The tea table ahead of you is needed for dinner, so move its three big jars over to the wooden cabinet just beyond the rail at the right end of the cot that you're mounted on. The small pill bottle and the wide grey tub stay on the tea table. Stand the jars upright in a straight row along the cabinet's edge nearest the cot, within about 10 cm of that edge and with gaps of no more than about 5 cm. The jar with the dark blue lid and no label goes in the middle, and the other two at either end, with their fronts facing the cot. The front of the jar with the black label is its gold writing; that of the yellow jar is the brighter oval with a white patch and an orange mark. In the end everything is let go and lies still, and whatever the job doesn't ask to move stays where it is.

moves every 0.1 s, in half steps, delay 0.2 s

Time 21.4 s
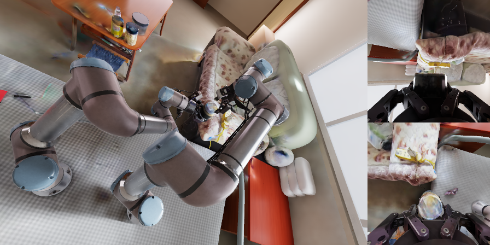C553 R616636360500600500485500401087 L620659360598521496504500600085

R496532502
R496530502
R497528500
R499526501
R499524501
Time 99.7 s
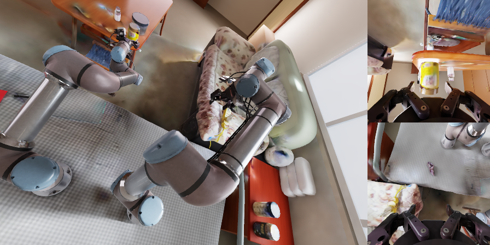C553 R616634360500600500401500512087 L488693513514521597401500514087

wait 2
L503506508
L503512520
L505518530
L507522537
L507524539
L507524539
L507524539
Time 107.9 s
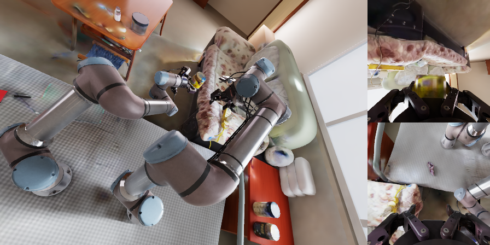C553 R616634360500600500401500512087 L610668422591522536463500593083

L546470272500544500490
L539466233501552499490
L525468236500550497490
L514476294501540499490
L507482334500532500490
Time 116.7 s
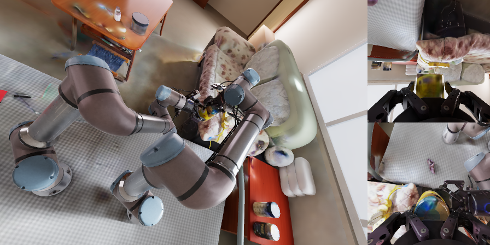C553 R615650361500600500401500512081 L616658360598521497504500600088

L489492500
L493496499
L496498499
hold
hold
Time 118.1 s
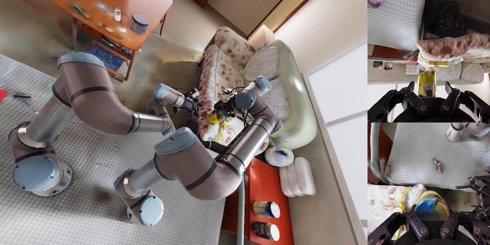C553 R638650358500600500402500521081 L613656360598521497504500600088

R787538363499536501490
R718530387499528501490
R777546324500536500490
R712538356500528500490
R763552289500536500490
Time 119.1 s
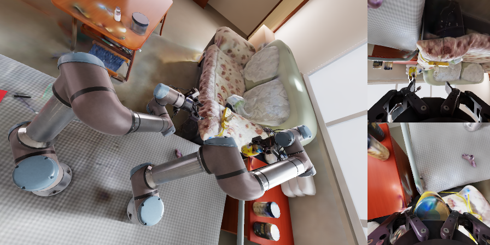C553 R714661315500600500415500552081 L613656360598521497504500600088

R658560258500528500490
R614546317500522500490
R617554287500524500490
R603554287499524501490
R584546313499520501490
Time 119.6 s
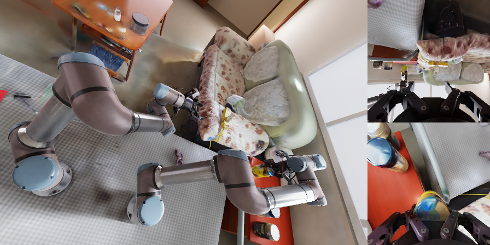C553 R738669283500600500423500564081 L613656360598521497504500600088

R559536364500514503490
R534524414500510500490
R518514454
R509508478
R505506491
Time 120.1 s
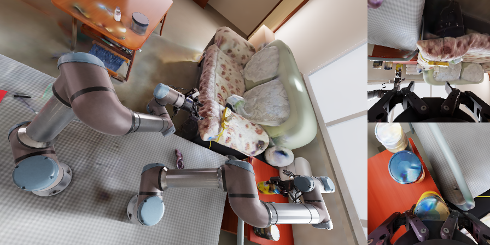C553 R749674259500600500429500571081 L613656360598521497504500600088

R501506496
R501506499
R501506499
hold
hold
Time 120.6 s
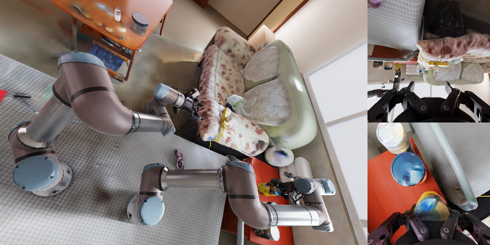C553 R750675257500600500430500572081 L613656360598521497504500600088

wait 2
R498510496
R498514493
R497518492
R495516490
R495512490
R495510490
R497508494
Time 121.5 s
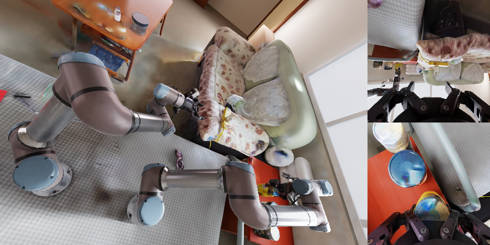C553 R750678256500600500430500572081 L613656360598521497504500600088

R497508497
R499508499
R499506499
R499506499
R499504499
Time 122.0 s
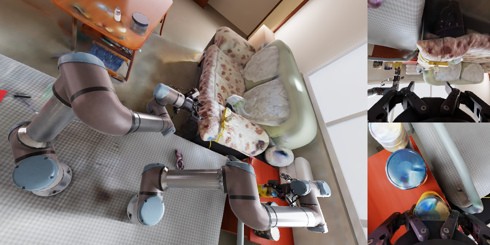C553 R750680255500600500430500572081 L613656360598521497504500600088

R499504501
R499502501
R499502501
R499502501
R499502501
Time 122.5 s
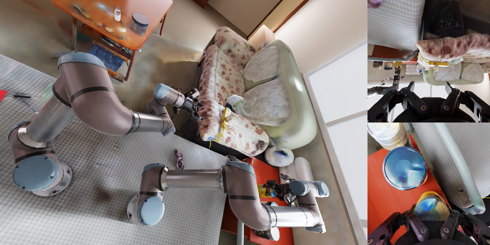C553 R750682255500600500430500572081 L613656360598521497504500600088

R499502501
R499502501
R499502501
hold
R499500501
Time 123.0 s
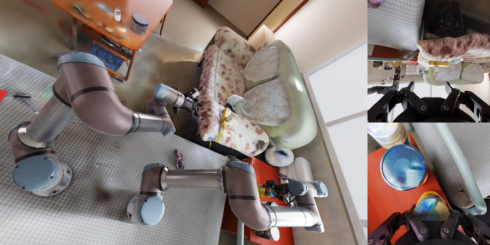C553 R750684255500600500430500572081 L613656360598521497504500600088

R499500501
hold
hold
R499494501
R499494501
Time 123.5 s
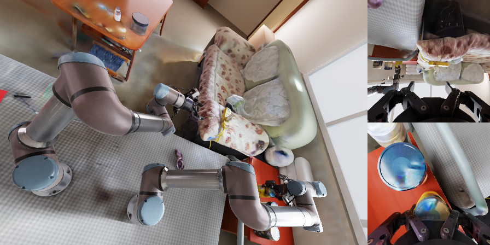C553 R750685255500600500430500572081 L613656360598521497504500600088

R499494501
R500494500
R500494500
R500494500
R500496500
R499496501
R499496501
R499496501
R499496501
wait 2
R500498500500498500514
R500498500500498500506
R500500500500498500506
R500500500500500500506
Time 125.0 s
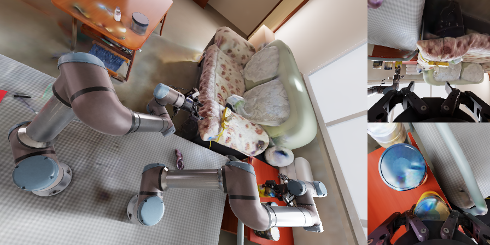C553 R750684255500600500430500572081 L613656360598521497504500600088

R500500500500500500506
hold
hold
hold
hold
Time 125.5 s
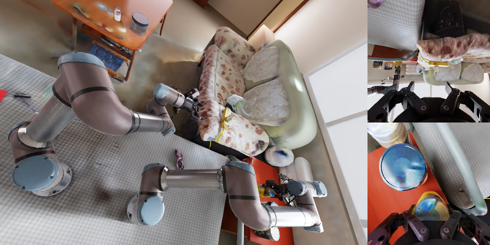C553 R750684255500600500430500571087 L613656360598521497504500600088

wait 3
R500488500
R500476500
R500464500
R500458500
R500456500
R500456500
R500460500
R500460500
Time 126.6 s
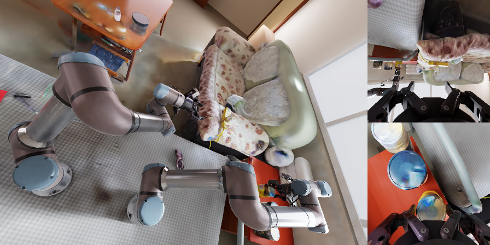C553 R749678255501600500430500571087 L613656360598521497504500600088

R500460500
R500458500
R500456500
R500454500
R500454500
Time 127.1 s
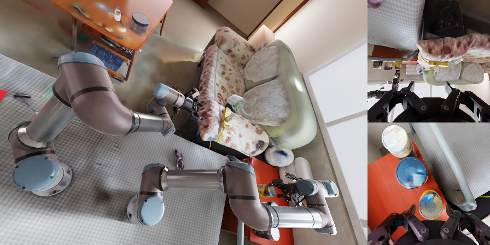C553 R749672255501600500430500571087 L613656360598521497504500600088

R500460500
R500472500
R500484500
R500494500
hold
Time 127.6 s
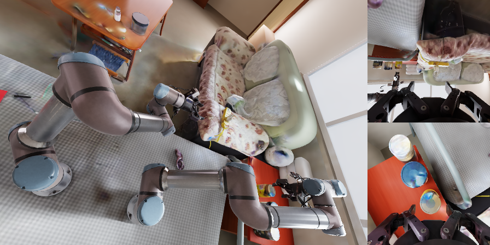C553 R749665255501600500430500571087 L613656360598521497504500600088

hold
hold
hold
hold
hold
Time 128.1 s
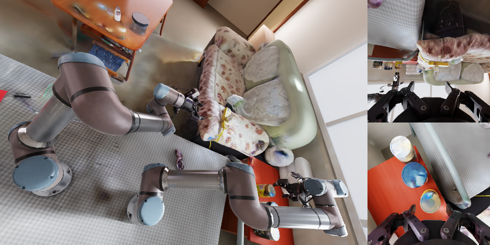C553 R749664255500600500430500571087 L613656360598521497504500600088

hold
hold
hold
hold
hold
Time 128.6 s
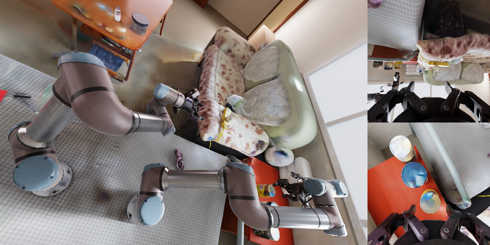C553 R749664255500600500430500571087 L613656360598521497504500600088

hold
hold
hold
hold
hold
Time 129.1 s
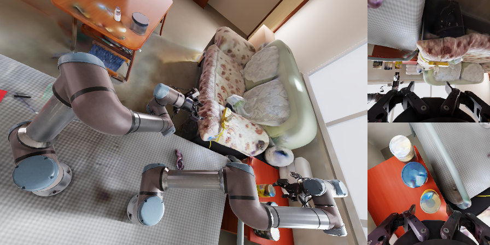C553 R749665255500600500430500571087 L613656360598521497504500600088

done
